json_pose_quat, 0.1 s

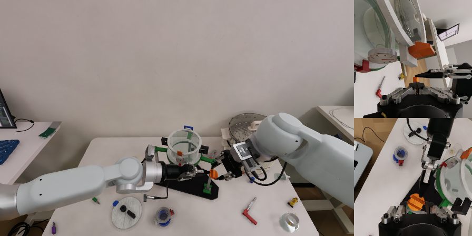R 441 -138 277, 19 36 -91, 88 34 32, 38. L 443 -113 278, 20 -92 -34, -19 -38 91, 2. Camera 100 -9 833, 76 2 -65, 2 -100 -1
{"right": {"position": [0.441, -0.138, 0.277], "rotation": [0.017, -0.536, -0.818, -0.207], "gripper": 0.038}, "left": {"position": [0.443, -0.113, 0.278], "rotation": [0.558, 0.818, -0.023, 0.138], "gripper": 0.002}}

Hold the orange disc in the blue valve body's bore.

{"right": {"position": [0.441, -0.139, 0.277], "rotation": [0.014, -0.535, -0.818, -0.210], "gripper": 0.051}, "left": {"position": [0.443, -0.114, 0.278], "rotation": [0.559, 0.817, -0.024, 0.137], "gripper": 0.000}}
